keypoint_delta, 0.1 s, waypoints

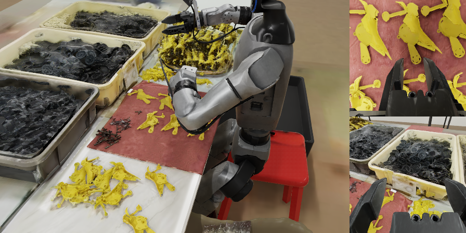R -33 468 1143, -98 19 -5, -5 0 100, 83. L 33 663 930, 10 84 53, 97 3 -22, 30. Camera 687, 0 60 80, 100 0 0

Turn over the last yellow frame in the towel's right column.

R500500500500500494499500503 L500475495506500499497500500
